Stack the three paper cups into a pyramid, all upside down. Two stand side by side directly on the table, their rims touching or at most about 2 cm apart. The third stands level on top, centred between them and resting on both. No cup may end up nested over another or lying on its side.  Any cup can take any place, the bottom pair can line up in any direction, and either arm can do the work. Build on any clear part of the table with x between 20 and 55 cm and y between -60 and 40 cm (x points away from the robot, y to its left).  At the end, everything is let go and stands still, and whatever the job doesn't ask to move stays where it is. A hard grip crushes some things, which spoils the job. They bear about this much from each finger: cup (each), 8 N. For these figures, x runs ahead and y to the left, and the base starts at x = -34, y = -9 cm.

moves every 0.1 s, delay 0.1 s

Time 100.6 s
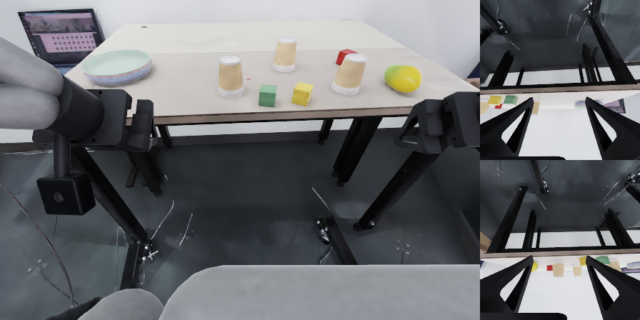C546 R572554315494583555400497494089e618551233 L454554315503583556400501503089e410551232

R499479499e500478499 L501477500e500478500
R499479499e500478500 L502479500e500478500
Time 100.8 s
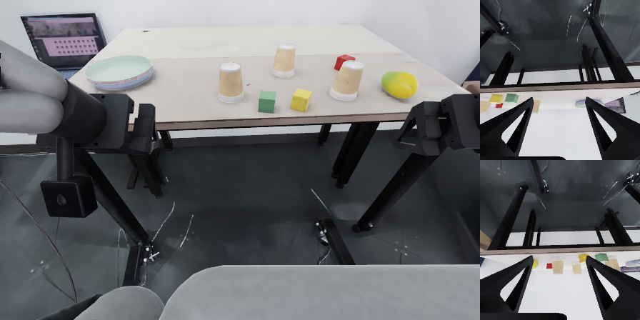C546 R572555315494583555400497494089e618551233 L454553315502583556400501503089e410551232

R498478499e500478500 L502481499e500479500
R498479499e500478500 L502480499e500479500
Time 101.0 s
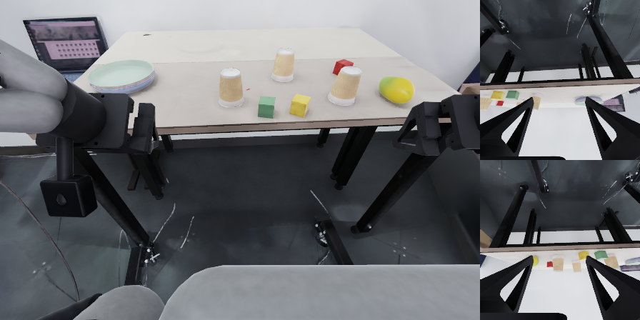C546 R572554315494583555400497494089e618551233 L454553315502582557400501503089e410551232

R498480500e500477499 L501481500e500479499
R498479500e500475499 L501481500e500477499
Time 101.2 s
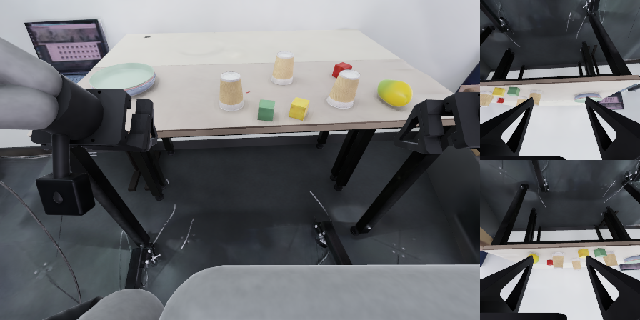C546 R572553315494583555400497494089e618551233 L454552315502582557400501503089e410550232

R498478500e500476500 L502479500e500477500
R499479500e500478500 L501477500e500478500
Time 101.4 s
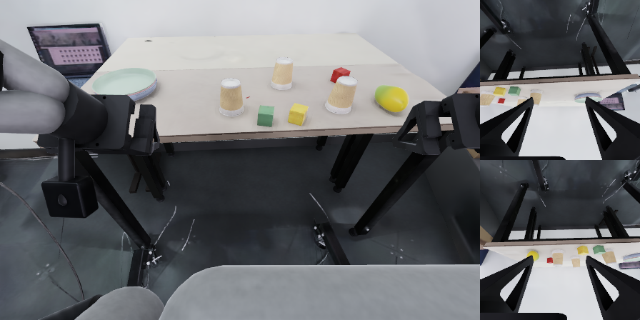C546 R572554315494583555400497494089e618551233 L454553315502583556400501503089e410551232

R499480500e500477499 L501480499e500478499
R498479500e500475498 L501482499e500477498
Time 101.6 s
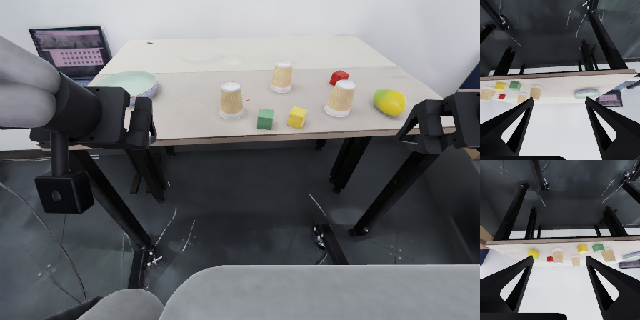C546 R572554315494583555400497494089e618550233 L454552315503582557400501503089e410550232

R498478499e500476499 L502480499e500477500
R499479499e500478499 L501477500e500478500
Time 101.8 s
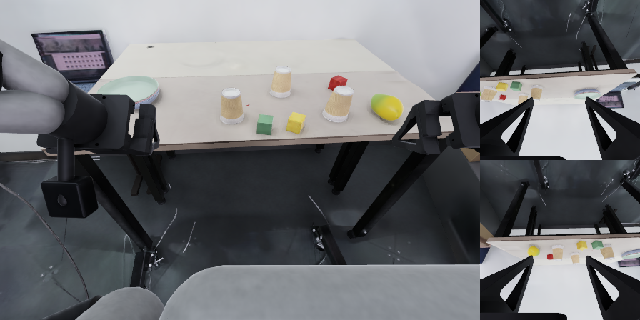C546 R572554315494583555400497494089e618551233 L454554315502583556400501503089e410551232

R499479499e500478500 L502479500e500478500
R498479499e500478500 L502480499e500479500
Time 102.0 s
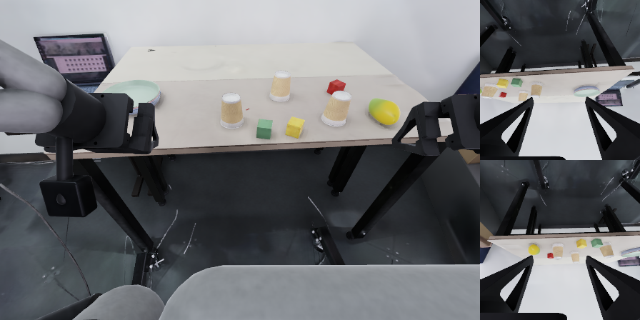C546 R572555315494583555400497494089e618551233 L454553315502583556400501503089e410551232

R498485499e500484500 L502486499e500485500
R499492499e500491500 L502493499e500492500
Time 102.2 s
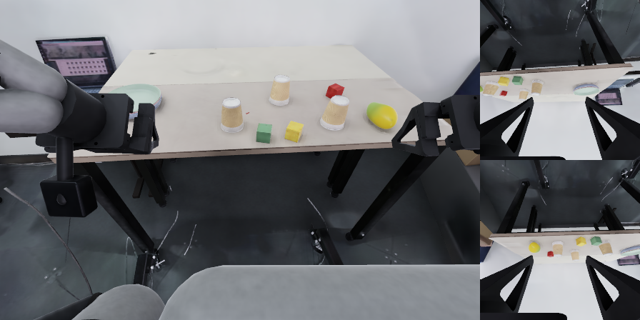C546 R572555315494583555400497494089e618551233 L454553315502583556400501503089e410551232

R499497500e500497501 L501498500e500497500
Re500498501 Le500499500
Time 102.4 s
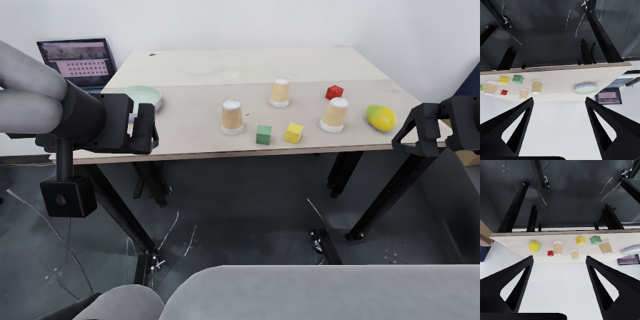C546 R572555315494583555400497494089e618551233 L454554315502583556400501503089e410551232

R498499500e500498500 Le500499500
Re500499500 Le500499500
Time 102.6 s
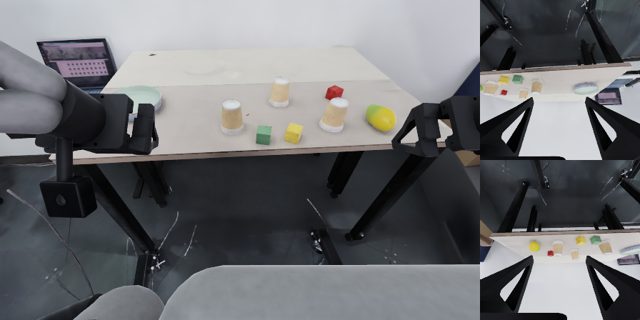C546 R572555315494584555400497494089e618551233 L454554315502583556400501503089e410551232

hold
hold
hold
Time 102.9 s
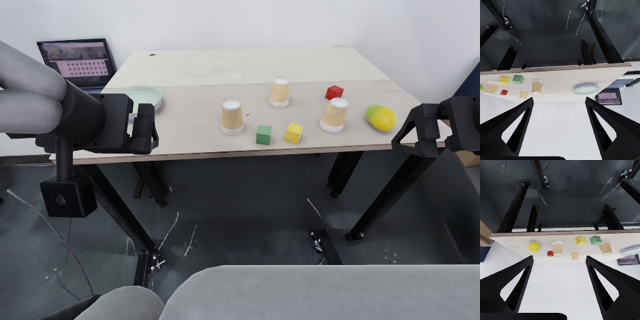C546 R572555315494584555400497494089e618551233 L454554315503583556400501503089e410551232

hold
hold
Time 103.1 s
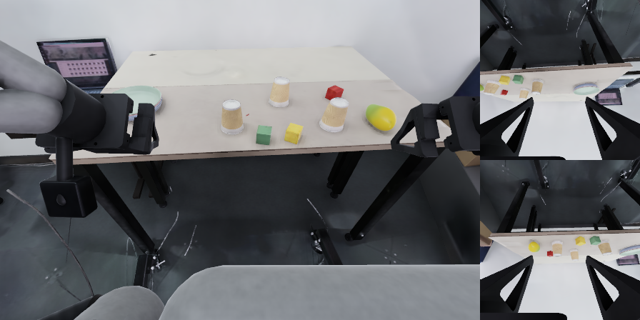C546 R571555315493584555400496494089e618551233 L454554315503583556400501503089e410551232

hold
B505500499
B510499498
B515499497
B518499497
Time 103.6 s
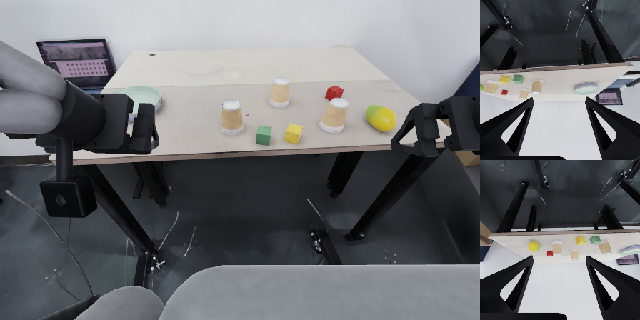C546 R571555315493584555400496494089e618551233 L454553315503583556400501503089e410551232

B519499497
B518499497
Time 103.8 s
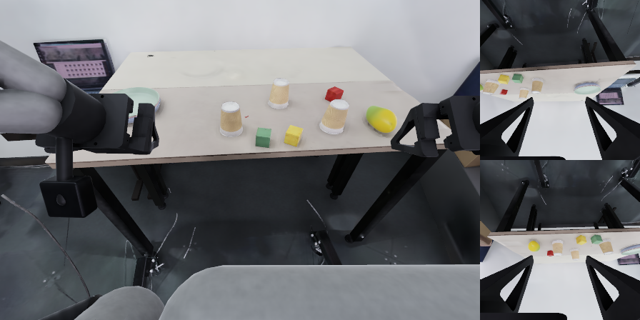C546 R571555315493584555400496494089e618551233 L454553315503583556400501503089e410551232

B518499496
B518499496
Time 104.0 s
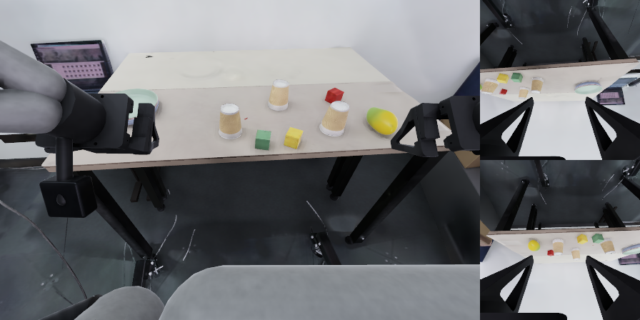C546 R571555315493584555400496494089e618551233 L454553315503583556400501503089e410551232

B518499497
B519498497
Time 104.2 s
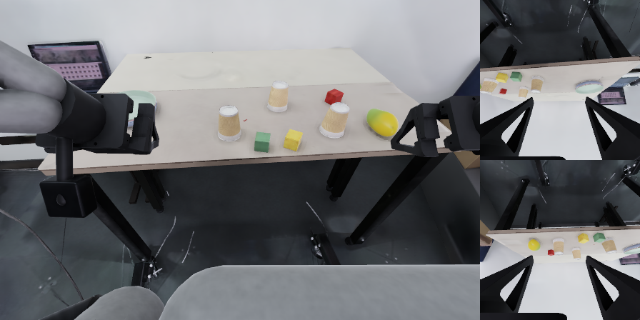C546 R571555315493584555400496494089e618551233 L454553315503583556400501503089e410551232

B519498497
B519498496
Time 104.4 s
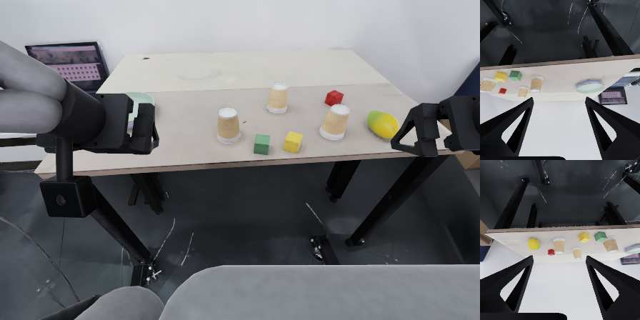C546 R571555315493584555400496494089e618551233 L454553315503583556400501503089e410551232

B519499496
B518499497
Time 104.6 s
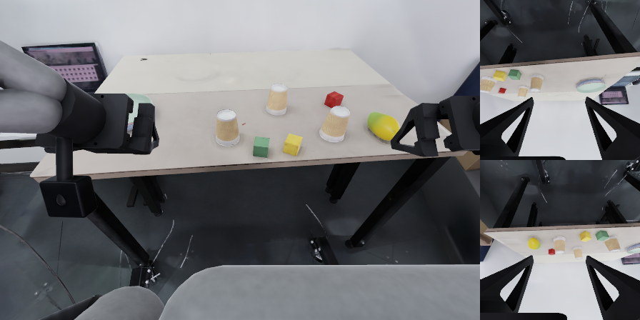C546 R571555315493584555400496494089e618551233 L454553315503583556400501503089e410551232

B518499497
B518499497
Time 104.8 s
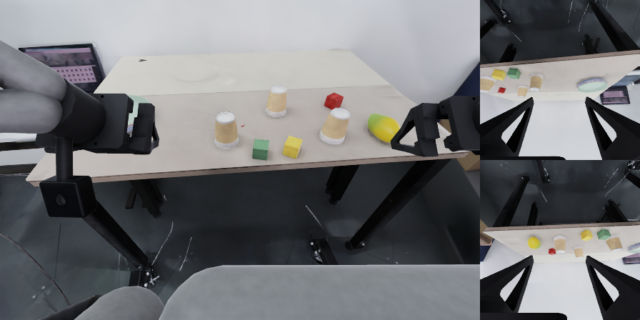C546 R571555315493584555400496494089e618551233 L454553315503583556400501503089e410551232

B518498497
B519498496
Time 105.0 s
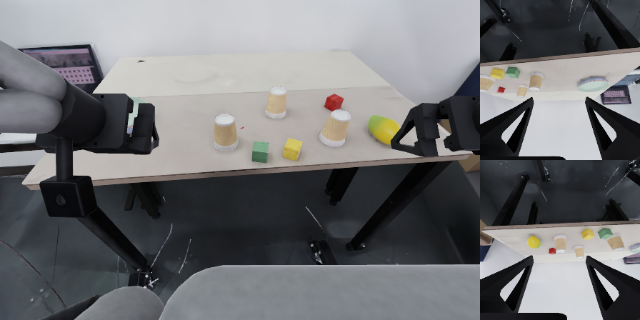C546 R571555315493584555400496494089e618551233 L454553315503583556400501503089e410551232

B519498496
B519499496
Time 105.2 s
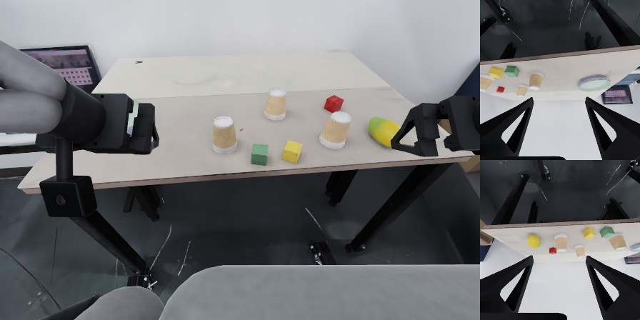C546 R571555315493584555400496494089e618551233 L454553315503583556400501503089e410551232

B518499497
B518499497
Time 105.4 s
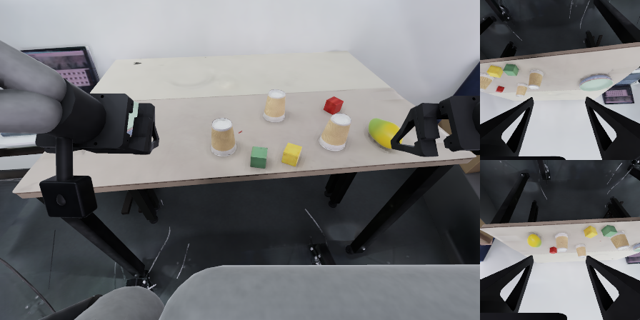C546 R571555315493584555400496494089e618551233 L454553315503583556400501503089e410551232

B518499497
B518499497
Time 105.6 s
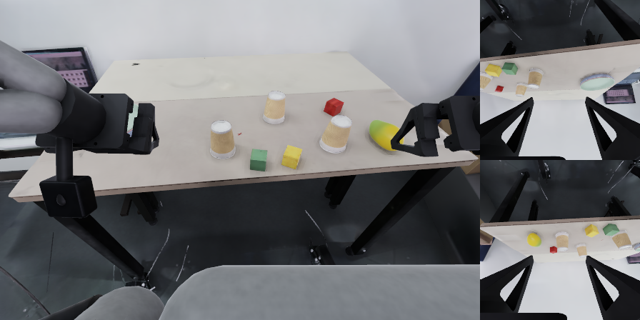C546 R571555315493584555400496494089e618551233 L454553315503583556400501503089e410551232

B519498496
B519498496
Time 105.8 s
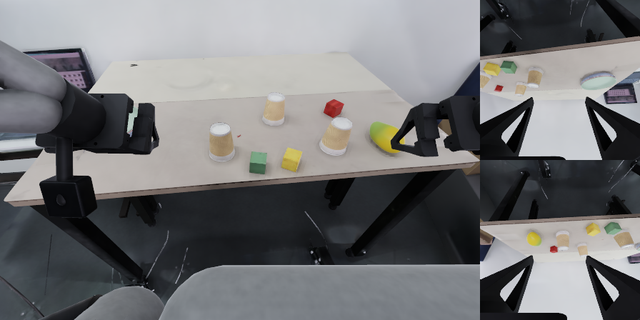C546 R571555315493584555400496494089e618551233 L454553315503583556400501503089e410551232

B519498496
B519499497
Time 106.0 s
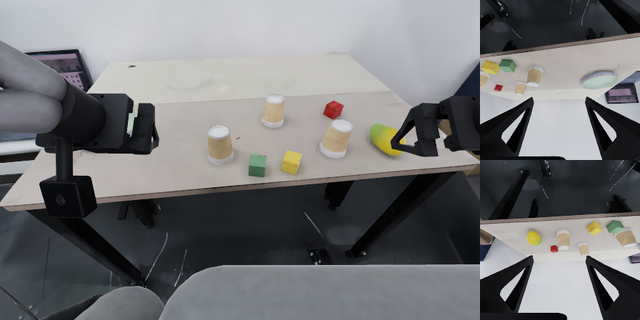C546 R571555315493584555400496494089e618551233 L454553315503583556400501503089e410551232

B518499497
B518499497
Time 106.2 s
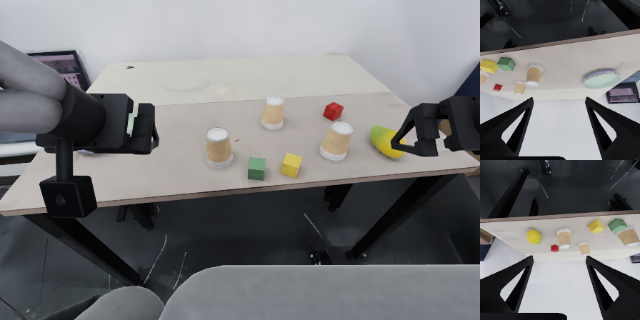C546 R571555315493584555400496494089e618551233 L454553315503583556400501503089e410551232

B518499496
B518498496
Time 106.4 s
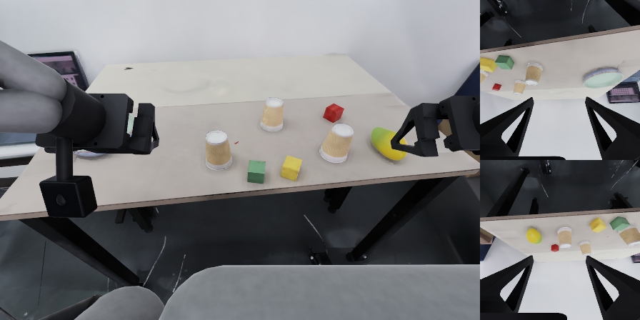C546 R571555315493584555400496494089e618551233 L454553315503583556400501503089e410551232

B519498497
B519498497
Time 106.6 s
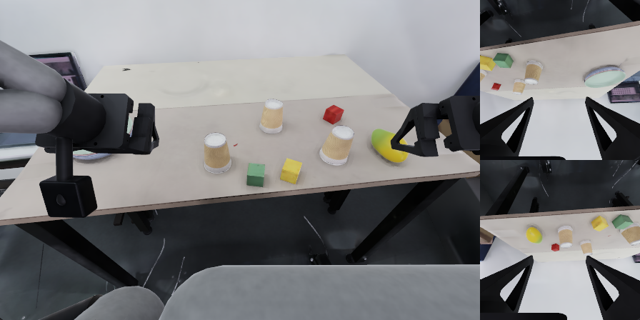C546 R571555315493584555400496494089e618551233 L454553315503583556400501503089e410551232

B519499497
B519499496
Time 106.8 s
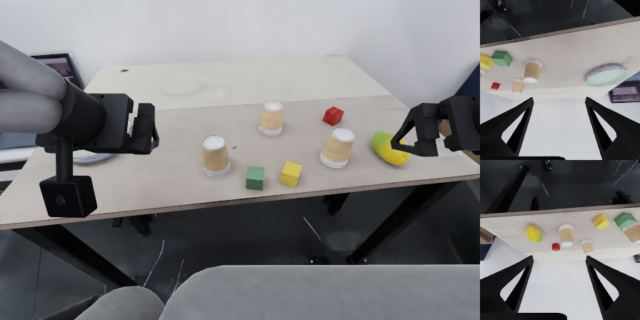C546 R571555315493584555400496494089e618551233 L454553315503583556400501503089e410551232

B518499496
B518499497
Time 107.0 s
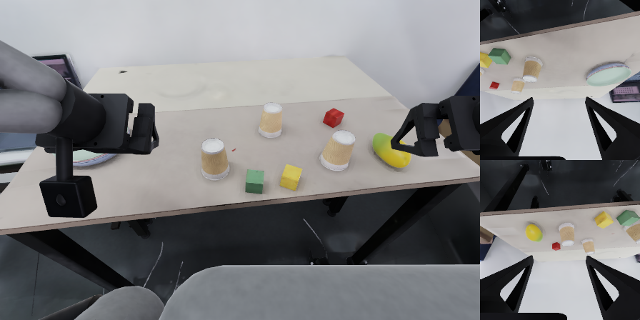C546 R571555315493584555400496494089e618551233 L454553315503583556400501503089e410551232

B513499498
B509499499
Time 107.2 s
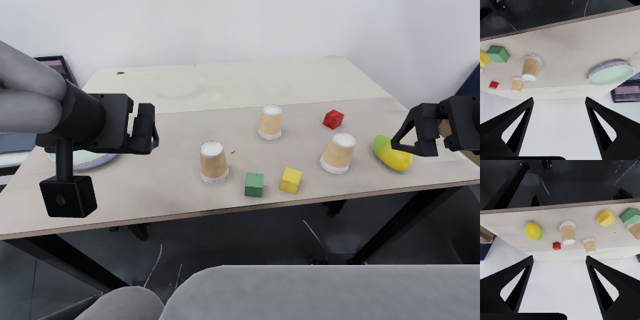C546 R571555315493584555400496494089e618551233 L454553315503583556400501503089e410551231

hold
hold
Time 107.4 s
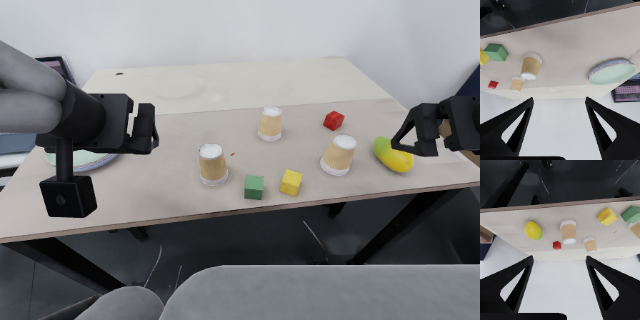C546 R571555315493584555400496494089e618551233 L454553315503583556400501503089e410551232

hold
hold
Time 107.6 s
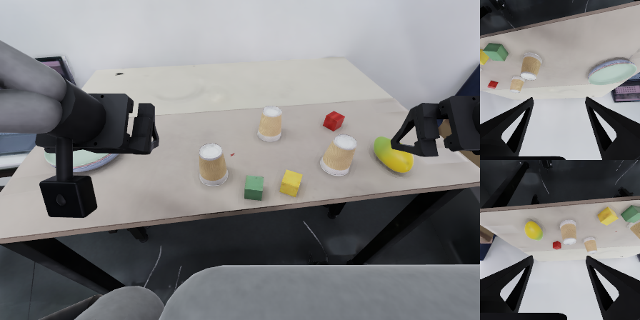C546 R571555315493584555400496494089e618550233 L454553315503583556400501503089e410550232

hold
R496505510499498499500 L512506507496502501500
R491511521497496499500 L523513515493505501500
R491510518497496499500 L521512513494505501500
